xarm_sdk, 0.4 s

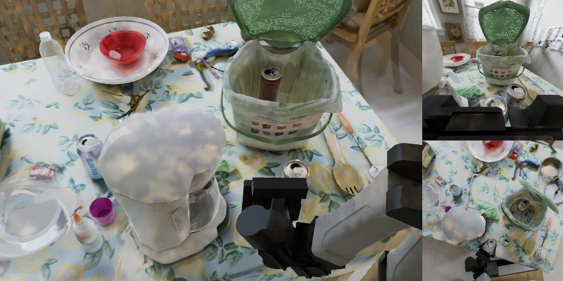R 303 -3 154, 70 -69 -19, -70 -72 0, 60. Camera 79 373 866, 45 -43 -79, -69 -72 0
arm.set_servo_cartesian([303.2, -3.0, 154.2, 179.4, -78.9, -43.7])
arm.set_gripper_position(685)

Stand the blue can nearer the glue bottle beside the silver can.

arm.set_servo_cartesian([292.9, -6.0, 120.5, 180.9, -82.0, -48.5])
arm.set_gripper_position(608)
